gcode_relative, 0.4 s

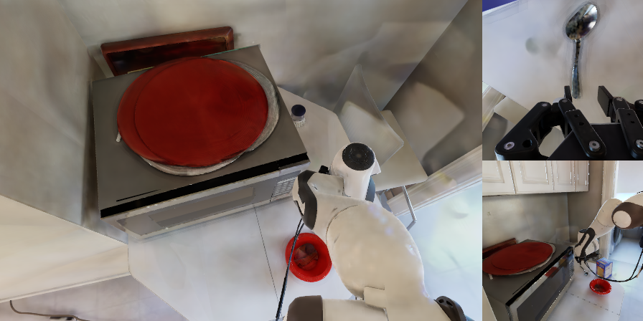R 660 -226 79, 19 -21 -96, 55 83 -7, 40. Camera 344 131 923, 45 -3 -89, -7 -100 0

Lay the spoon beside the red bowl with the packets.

G91 G1 X-0.2 Y-0.1 Z0.1 A0.1 B-0.3 C0.0 S40.0
